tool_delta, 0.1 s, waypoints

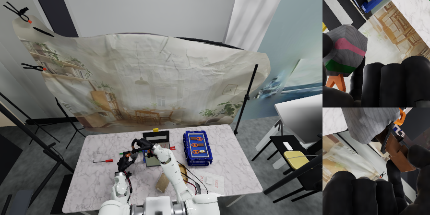R -224 975 550, -89 4 -45, 45 -3 -89, 21, tips -12 -141 196, -3 -163 188, -30 -137 94, -13 -136 82, 2 -128 80. L -239 1072 531, 85 4 53, -53 11 84, 43, tips -41 140 190, -29 185 186, -29 139 86, -18 136 76, 1 131 70. Camera 1337, -1 71 70, 100 2 0

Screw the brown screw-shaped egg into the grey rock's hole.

R500503503525501501479t499500500i500500500 L498494502474497499479t500500500i500500500
